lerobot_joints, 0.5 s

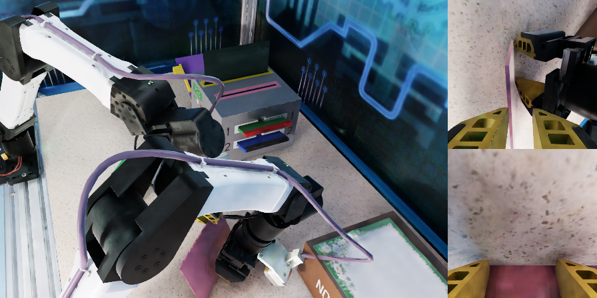R joints 13 127 94 -67 -18 61, 357 -165 13, -23 27 -94, -75 -66 -1, 55. L joints -54 126 111 -47 -2 -96, 322 -130 112, 30 -36 -88, 59 -65 47, 18. Camera 160 -514 658, 32 67 -67, 91 -41 3
{"right_j1.pos": 13.0, "right_j2.pos": 126.8, "right_j3.pos": 94.0, "right_j4.pos": -66.5, "right_j5.pos": -18.2, "right_j6.pos": 61.1, "right_grip.pos": 59, "left_j1.pos": -53.7, "left_j2.pos": 125.9, "left_j3.pos": 111.1, "left_j4.pos": -47.1, "left_j5.pos": -1.7, "left_j6.pos": -95.7, "left_grip.pos": 19}

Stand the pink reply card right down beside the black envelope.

{"right_j1.pos": 14.0, "right_j2.pos": 127.3, "right_j3.pos": 92.7, "right_j4.pos": -65.3, "right_j5.pos": -18.4, "right_j6.pos": 60.8, "right_grip.pos": 58, "left_j1.pos": -54.0, "left_j2.pos": 126.4, "left_j3.pos": 109.7, "left_j4.pos": -50.7, "left_j5.pos": -1.8, "left_j6.pos": -95.9, "left_grip.pos": 19}
